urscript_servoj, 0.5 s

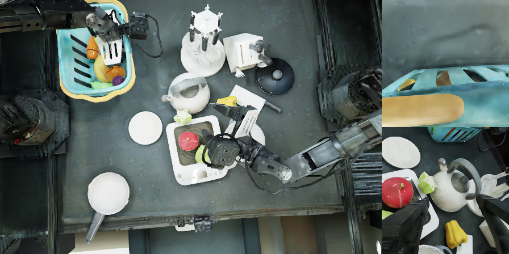R joints 30 9 27 -74 61 83, -45 -31 145, 60 63 -49, 79 -35 51, 63. L joints 38 5 36 -5 41 37, 195 203 23, 0 -13 -99, -100 -8 1, 37. Camera -133 20 733, 12 -1 -99, -8 -100 0
servoj([0.5177, 0.1593, 0.4723, -1.2898, 1.0581, 1.4406]) # right
rq_move(0) # right
servoj([0.6646, 0.0950, 0.6274, -0.0926, 0.7200, 0.6387]) # left
rq_move(104) # left

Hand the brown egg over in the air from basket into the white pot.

servoj([0.6488, 0.0939, 0.6139, -0.0962, 0.7154, 0.6296]) # left
rq_move(131) # left
